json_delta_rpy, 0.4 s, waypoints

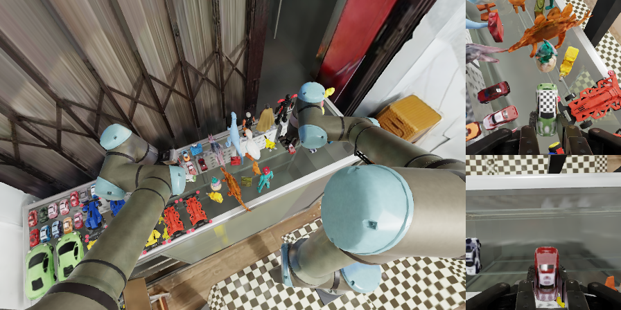R 470 -406 92, 0 0 -100, 3 100 0, 28. L 511 59 116, -16 -37 -91, -92 40 0, 26. Camera 124 18 897, 44 -20 -88, -41 -91 0

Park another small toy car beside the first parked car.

{"right": {"position": {"x": -6.6, "y": -62.9, "z": -60.4}, "rotation": {"roll": 0.0, "pitch": 0.0, "yaw": 1.6}, "grip": 0.00}, "left": {"position": {"x": 1.7, "y": -27.3, "z": -4.3}, "rotation": {"roll": 0.1, "pitch": 0.2, "yaw": 3.7}, "grip": 0.00}}
